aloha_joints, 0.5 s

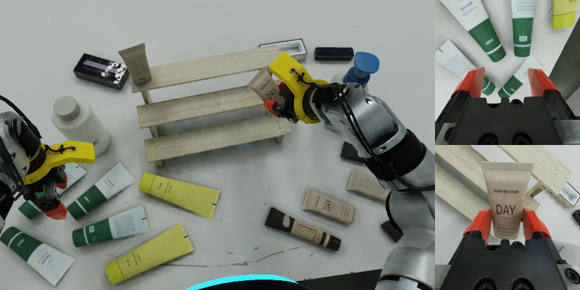R joints -67 -52 31 4 47 69 22, 393 -120 130, 59 35 -73, 67 -72 18, 35. L joints -113 71 -123 21 -34 17 -86, 263 261 91, -25 -4 -97, -95 -19 25, 56. Camera 83 20 639, 41 -5 -91, -12 -99 0
[-1.973, 1.242, -2.144, 0.370, -0.599, 0.296, -1.507, 0.64, -1.167, -0.908, 0.541, 0.067, 0.819, 1.200, 0.377, 0.41]

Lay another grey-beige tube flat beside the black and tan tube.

[-1.973, 1.242, -2.144, 0.370, -0.599, 0.296, -1.507, 0.64, -1.379, -0.938, 1.042, -0.004, 0.797, 1.439, 0.780, 0.34]
